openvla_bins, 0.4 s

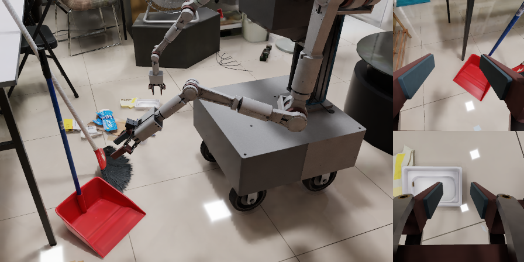R -254 -247 2310, -5 55 83, 100 3 4, 44. L -265 60 1159, -78 55 31, -7 -57 82, 67. Base. Camera 1209, 0 -83 -56

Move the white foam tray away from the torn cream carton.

128 140 135 128 128 128 139 114 122 139 128 131 134 216 128 128 128
